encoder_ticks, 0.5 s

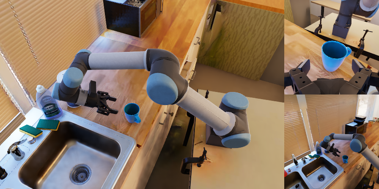R joints -179 -37 47 -40 -104 163, 567 82 380, -84 -25 -48, -36 92 15, 85. Camera 303 741 1268, 13 -64 -75, -98 -19 0
9,1630,2585,1592,866,3898,85

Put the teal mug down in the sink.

30,1695,2537,1628,853,4015,85
